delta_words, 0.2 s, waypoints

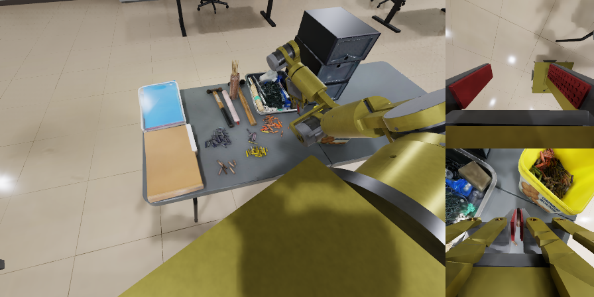R 395 685 734, 40 92 6, 54 -18 -82, 6. L -597 572 16, 0 100 -1, 81 0 58, 83. Base. Head -35 54. Camera 824, 0 81 58, 100 0 0

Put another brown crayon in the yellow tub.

R right 90 up 50 cw 7 tipright 4 close 6 L right 0 tipaway 0 E501499
